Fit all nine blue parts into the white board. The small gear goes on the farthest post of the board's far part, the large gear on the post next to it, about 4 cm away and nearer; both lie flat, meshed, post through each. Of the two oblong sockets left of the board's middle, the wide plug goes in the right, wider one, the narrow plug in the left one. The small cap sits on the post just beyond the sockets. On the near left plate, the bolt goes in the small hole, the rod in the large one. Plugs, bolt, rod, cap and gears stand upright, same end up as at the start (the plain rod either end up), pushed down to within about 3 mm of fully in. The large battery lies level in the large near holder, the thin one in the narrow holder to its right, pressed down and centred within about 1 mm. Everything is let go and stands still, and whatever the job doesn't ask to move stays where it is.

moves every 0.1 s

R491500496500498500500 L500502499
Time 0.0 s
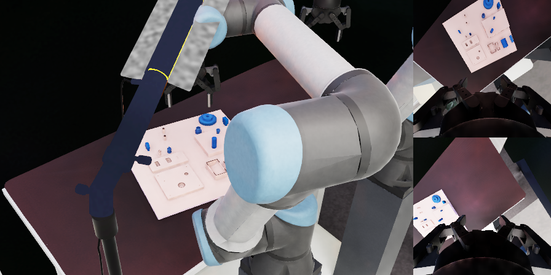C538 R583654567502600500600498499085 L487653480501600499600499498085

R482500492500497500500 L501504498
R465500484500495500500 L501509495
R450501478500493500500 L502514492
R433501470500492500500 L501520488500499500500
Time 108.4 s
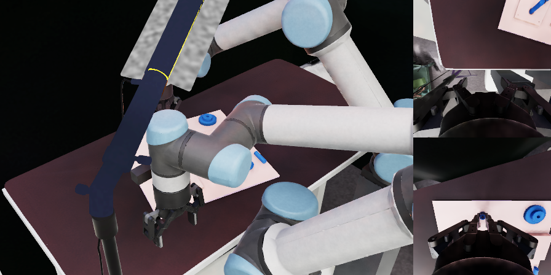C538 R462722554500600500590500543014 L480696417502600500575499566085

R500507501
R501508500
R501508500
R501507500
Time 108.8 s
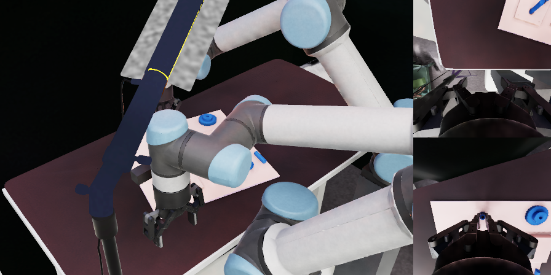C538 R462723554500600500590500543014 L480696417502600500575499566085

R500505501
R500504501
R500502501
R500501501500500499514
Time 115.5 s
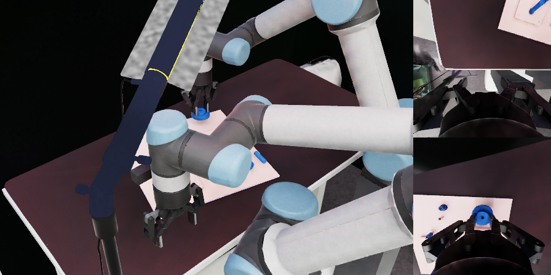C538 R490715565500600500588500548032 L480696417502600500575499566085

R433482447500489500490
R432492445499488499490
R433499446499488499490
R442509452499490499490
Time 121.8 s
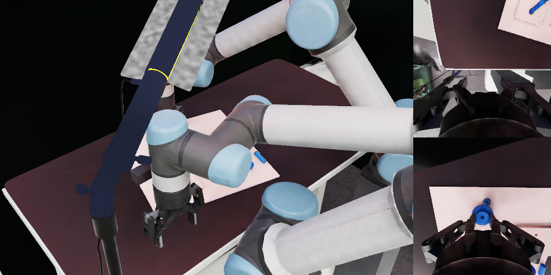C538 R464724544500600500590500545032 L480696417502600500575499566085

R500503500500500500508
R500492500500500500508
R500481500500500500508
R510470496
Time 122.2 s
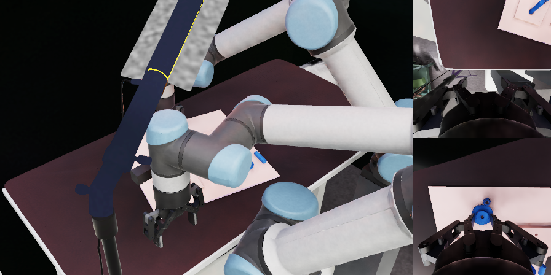C538 R464724544501600500590499545040 L480696417502600500575499566085

R521460493
R543462486500500500489
R564468480500499500489
R581477474500499500489
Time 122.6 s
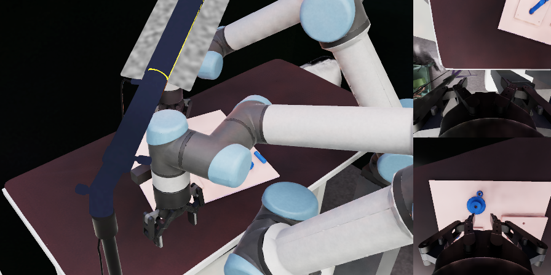C538 R473717541501600500589499545035 L480696417502600500575499566085

R593485470
R599490468
R602493467501499501500
R604495467
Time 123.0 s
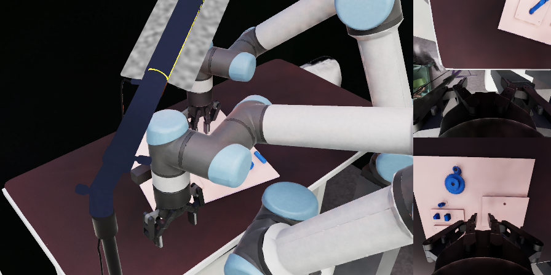C538 R496714534501600500589499545029 L480696417502600500575499566085

R604495467501498501500
R601498468
R597500469
R585505472
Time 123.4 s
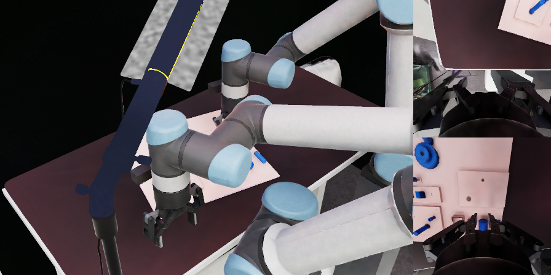C538 R520714526501600500589499547029 L480696417502600500575499566085

R575510476
R557516482
R541521487500499501500
R526518492
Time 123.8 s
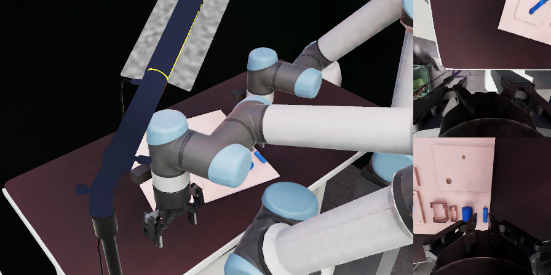C538 R535718521501600500588499547029 L480696417502600500575499566085

R514513495
R507507498
R503503499
hold
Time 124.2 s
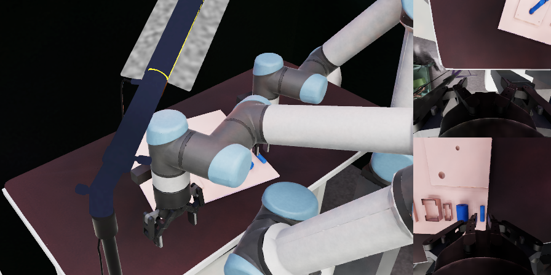C538 R538721520501600500588499547029 L480696417502600500575499566085

hold
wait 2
R500504500
R500508500
R500511500
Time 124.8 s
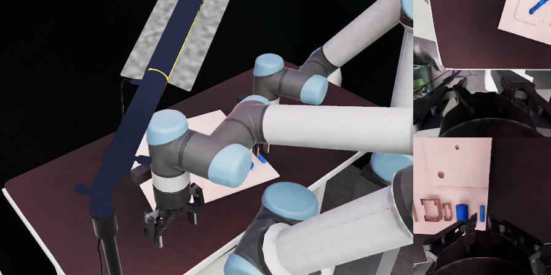C538 R538721520500600500588500548029 L480696417502600500575499566085

R500514500
R499512500
R499510500
R499507500
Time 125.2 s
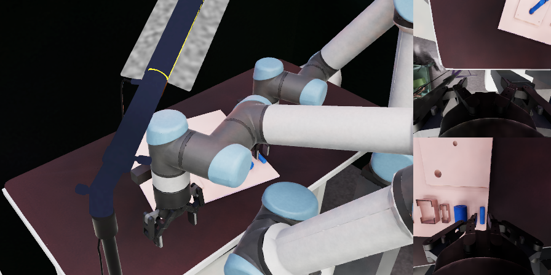C538 R538724520500600500588500548029 L480696417502600500575499566085

R500505500
R500503500
hold
hold
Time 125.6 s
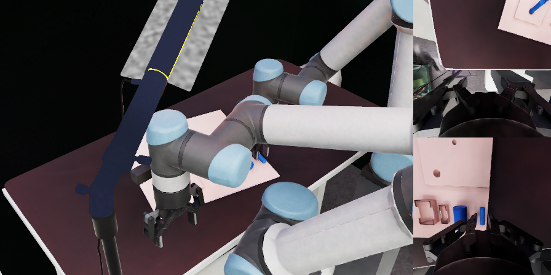C538 R538725520500600500588500548029 L480696417502600500575499566085

hold
hold
R500500499500500500472
R499500499500500500472
R499500499500500500472
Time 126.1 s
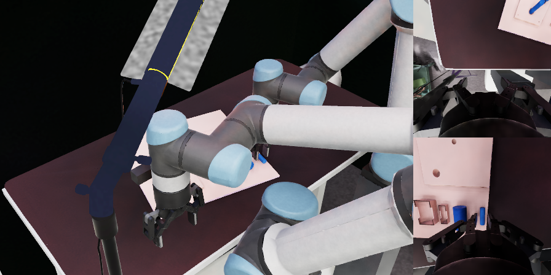C538 R538725520500600500588500547021 L480696417502600500575499566085

hold
R499500500500500500486
R500500500500500500487
R500500500500500500487
R498490499
R496481498
R484470493500501500490
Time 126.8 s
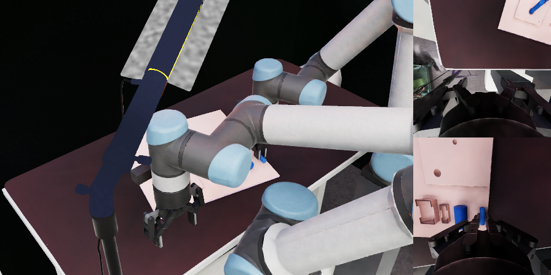C538 R538724520501600500588500547014 L480696417502600500575499566085

R473461487
R454465479500502500490
R440470472500503500490
R436485470500503500490
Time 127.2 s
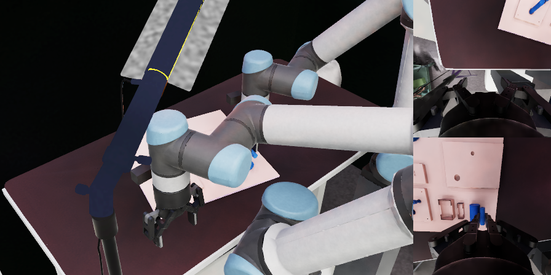C538 R528716516501600500589500546014 L480696417502600500575499566085

R437499469500503500490
R452513476
R467523483
R480521490
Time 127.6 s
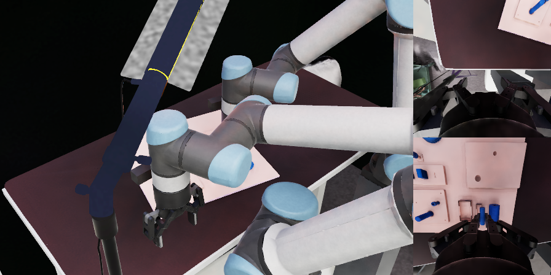C538 R516718509501600500590499544014 L480696417502600500575499566085

R489516495
R494510498
R497505499
R498502500
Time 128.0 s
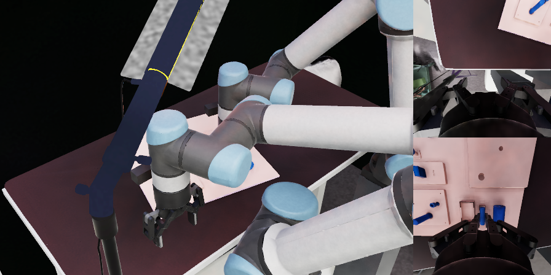C538 R515721509501600500590499544014 L480696417502600500575499566085

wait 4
R500500500
R500502500
R501503500
R501504500
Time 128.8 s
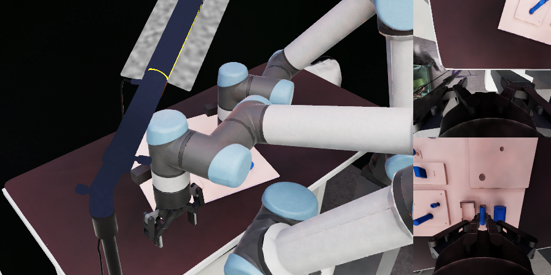C538 R514722509500600500590500544014 L480696417502600500575499566085

R501504500
R501505500
R502505500
R502506500
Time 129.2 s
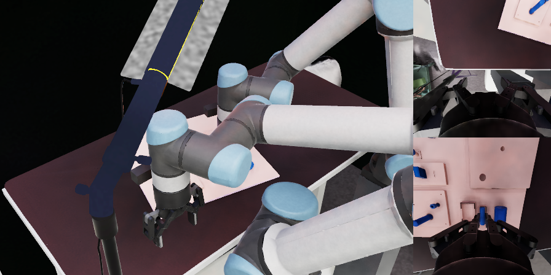C538 R514722509500600500590500544014 L480696417502600500575499566085

R502505499
R502504499
R503503500
R503503500
R503503500
R503503500
R503503500
R503502500
R503502500
R503502500
R503502500
R503502500
R503502500
R503501499
R504499499
R504499499
R504499499
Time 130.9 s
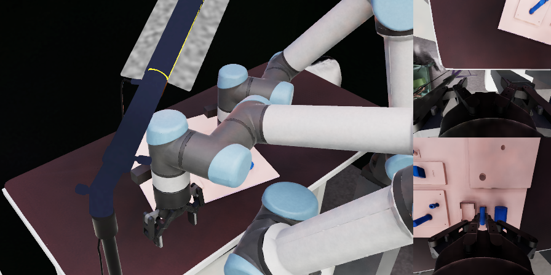C538 R514723509500600500590500544014 L480696417502600500575499566085

R504500499
R503501499
R502502500
R500503500
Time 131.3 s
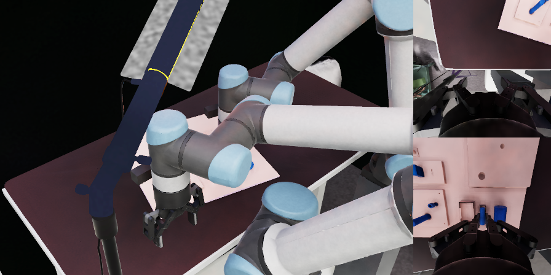C538 R514723508501600500590500544014 L480696417502600500575499566085

R500502500
R500502501
hold
hold
hold
hold
R499501501
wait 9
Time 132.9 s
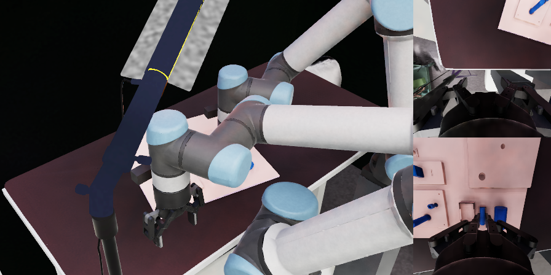C538 R514724509501600500590500544014 L480696417502600500575499566085

hold
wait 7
R500500500500500500514
R500501500500500500505
R500493500500500500505
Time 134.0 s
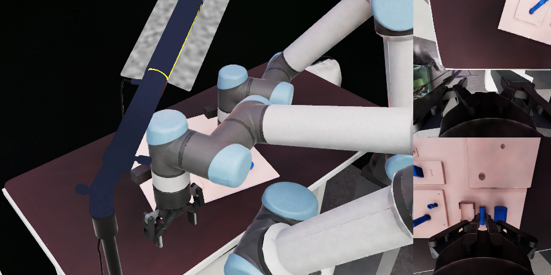C538 R514724509501600500590499544017 L480696417502600500575499566085

R500486500500500500505
R501472500
R502461501
R514458506501499501526
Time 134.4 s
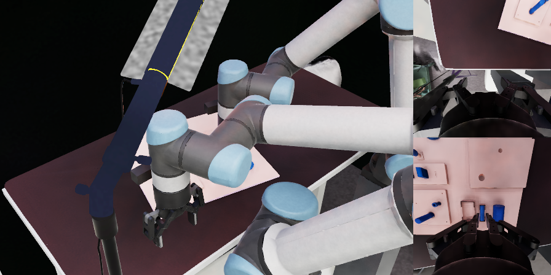C538 R515718509501600500590499544019 L480696417502600500575499566085

R526459511501499501526
R532477514501498501526
R536495515500498500526
R529510511500498500511
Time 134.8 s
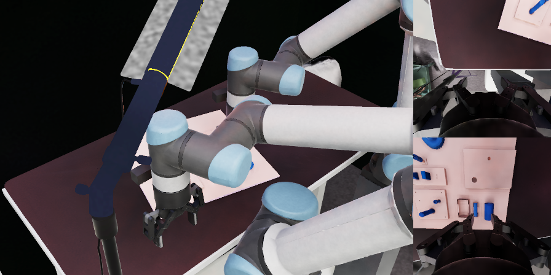C538 R521712512500600500589500545045 L480696417502600500575499566085

R521520508
R513518505
R507514502
R504510501
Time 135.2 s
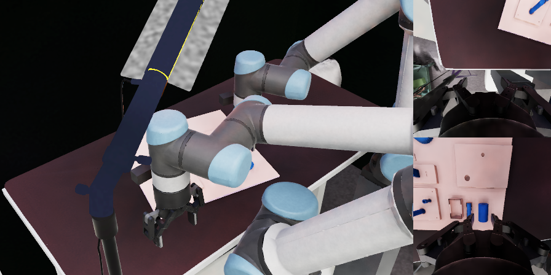C538 R525716513500600500589500546044 L480696417502600500575499566085

R502506500
R502504500
R501503500
R501502500
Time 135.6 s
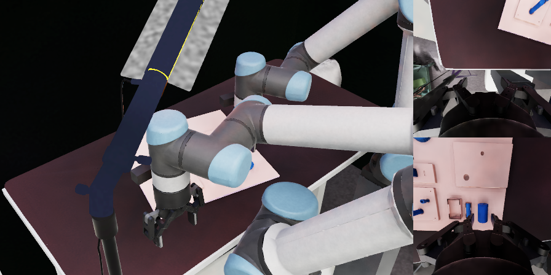C538 R525717513500600500589500546044 L480696417502600500575499566085

hold
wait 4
R500504500
R501509500500501500500
R501513500
